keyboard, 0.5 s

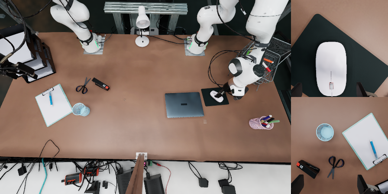R -560 475 258, -2 100 1, -100 -2 0, 89. L 606 871 329, 0 100 0, -74 0 -67, 88. Camera 931, 0 95 32, 100 0 0

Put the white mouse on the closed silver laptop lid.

L> d10 f38 s11 x1
